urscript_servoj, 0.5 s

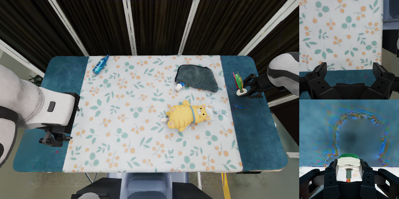R joints -48 44 24 -93 -1 124 14, 603 -498 52, -2 33 -95, -100 -6 0, 37. L joints 0 -40 0 -153 0 113 45, 333 249 299, 0 0 -100, -100 1 0, 85. Camera 261 -4 740, 36 2 -93, 6 -100 0
servoj([-0.8320, 0.7754, 0.4229, -1.6152, -0.0137, 2.1648, 0.2481]) # right
rq_move(143) # right
servoj([0.0006, -0.7008, -0.0055, -2.6760, -0.0060, 1.9757, 0.7934]) # left
rq_move(0) # left

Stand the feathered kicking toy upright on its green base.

servoj([-0.9769, 0.9001, 0.4970, -1.5107, 0.2240, 2.0335, 0.2139]) # right
rq_move(253) # right
